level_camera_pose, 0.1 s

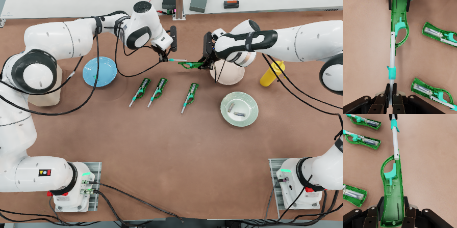R 138 969 617, -53 85 4, 8 0 100, 37. L -50 929 627, 21 98 1, 2 1 -100, 8. Camera 1050, -2 95 32, 100 2 0
R534742404447585504508500600037 L488732407521598501502501400008

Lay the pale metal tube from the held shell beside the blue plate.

R534742404447585504508500600000 L475730401520598501501500400000
